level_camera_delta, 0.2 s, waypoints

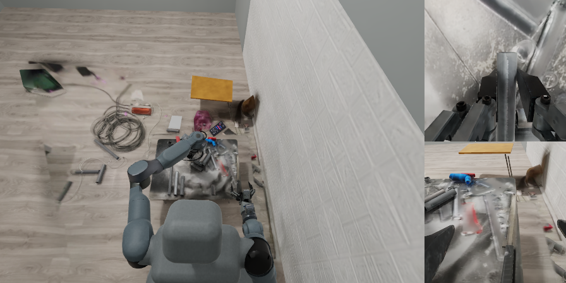R 178 1284 485, -12 32 94, 99 1 12, 101. L -130 1361 686, -18 98 11, 54 0 84, 19. Camera 1403, 1 86 51, 100 -1 0

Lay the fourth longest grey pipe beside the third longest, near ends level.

L501493501500500500488
